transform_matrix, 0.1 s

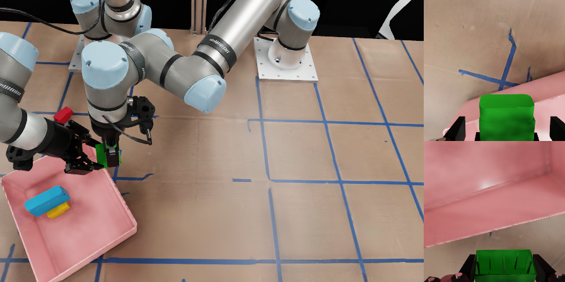R 550 -258 154, -13 49 -86, -97 -26 0, 63. L 540 -224 170, 5 -20 -98, 96 26 0, 87. Camera 877 -5 825, -49 7 -87, 1 100 7
right matrix: 0.224 -0.966 -0.132 0.550 -0.835 -0.260 0.485 -0.258 -0.503 0.002 -0.864 0.154; gripper: 0.063
left matrix: -0.257 0.965 0.054 0.540 0.944 0.263 -0.199 -0.224 -0.206 -0.001 -0.979 0.170; gripper: 0.087

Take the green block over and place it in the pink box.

right matrix: 0.222 -0.966 -0.133 0.550 -0.835 -0.259 0.485 -0.258 -0.503 0.004 -0.864 0.154; gripper: 0.023
left matrix: -0.258 0.965 0.056 0.540 0.944 0.264 -0.199 -0.222 -0.206 0.001 -0.978 0.150
